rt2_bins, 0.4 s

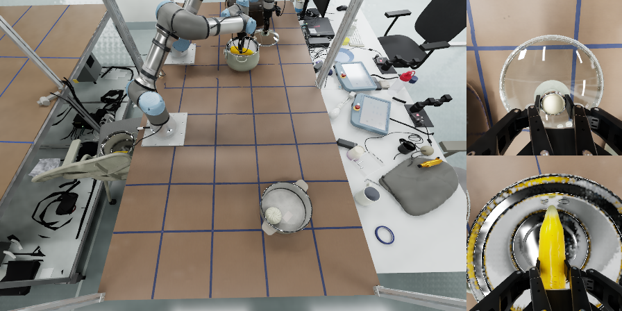R 488 261 102, 0 0 -100, -23 -97 0, 42. L 691 538 79, 0 0 -100, 1 -100 0, 46. Camera 419 -1111 1005, 0 48 -88, 100 -1 -1

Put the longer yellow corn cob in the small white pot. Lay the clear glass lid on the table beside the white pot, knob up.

0 128 128 120 128 128 128 226 128 128 123 128 128 128 3
